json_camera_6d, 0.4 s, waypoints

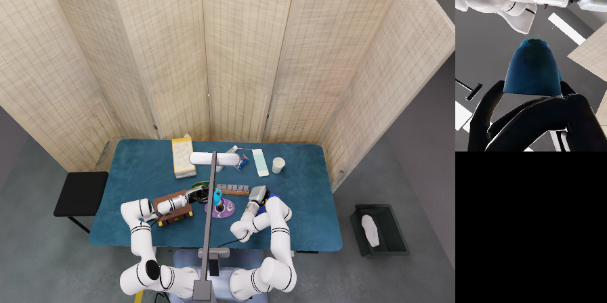R 193 267 1359, 17 51 84, 11 -86 50, 38, tips -24 99 117, -42 129 139, -43 79 93, -54 79 74, -68 84 61. L -83 230 1242, 74 -19 -64, 50 -47 73, 60, tips 35 83 128, 53 137 138, 49 78 87, 63 78 74, 72 83 55. Camera 1402, 2 -56 -83
{"right": {"position": [0.193, 0.267, 1.359], "rotation": [-0.980, -0.009, 0.200, 0.109, -0.859, 0.500], "gripper": 0.038, "thumb": [-0.024, 0.099, 0.117], "index": [-0.042, 0.129, 0.139], "middle": [-0.043, 0.079, 0.093], "ring": [-0.054, 0.079, 0.074], "little": [-0.068, 0.084, 0.061]}, "left": {"position": [-0.083, 0.230, 1.242], "rotation": [0.440, 0.861, 0.256, 0.501, -0.472, 0.725], "gripper": 0.060, "thumb": [0.035, 0.083, 0.128], "index": [0.053, 0.137, 0.138], "middle": [0.049, 0.078, 0.087], "ring": [0.063, 0.078, 0.074], "little": [0.072, 0.083, 0.055]}}

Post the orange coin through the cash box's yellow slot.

{"right": {"position": [0.179, 0.271, 1.329], "rotation": [-0.976, 0.013, -0.215, -0.103, -0.906, 0.410], "gripper": 0.045, "thumb": [-0.024, 0.100, 0.116], "index": [-0.042, 0.129, 0.139], "middle": [-0.043, 0.079, 0.093], "ring": [-0.054, 0.079, 0.074], "little": [-0.068, 0.084, 0.061]}, "left": {"position": [-0.039, 0.268, 1.259], "rotation": [0.247, 0.734, 0.632, 0.475, -0.660, 0.582], "gripper": 0.048, "thumb": [0.035, 0.083, 0.128], "index": [0.053, 0.137, 0.138], "middle": [0.049, 0.078, 0.087], "ring": [0.063, 0.078, 0.074], "little": [0.072, 0.083, 0.055]}}
